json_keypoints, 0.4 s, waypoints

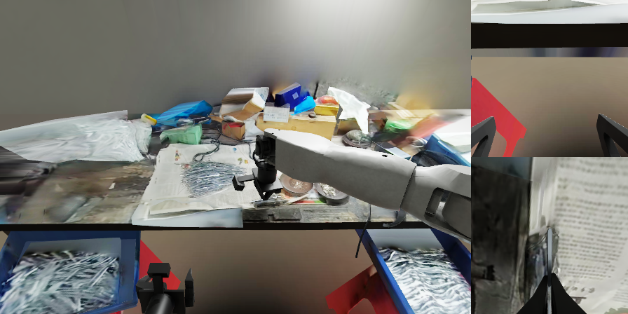R 670 -18 18, -1 0 -100, 97 24 -1, 3. L 443 243 -28, 92 1 -39, 0 -100 0, 89. Base. Camera 159 61 605, 77 2 -63, 2 -100 -2
{"right": {"points": [671.2, -18.2, 138.1, 658.8, -20.8, 18.2, 681.2, -15.2, 18.0]}, "left": {"points": [332.2, 242.4, 18.4, 442.9, 188.5, -28.6, 442.4, 297.5, -28.2]}, "base": [0.0, 0.0, 0.000]}

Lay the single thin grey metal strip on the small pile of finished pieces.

{"right": {"points": [673.2, -18.1, 138.1, 652.5, -23.0, 18.3, 691.5, -13.0, 17.9]}}
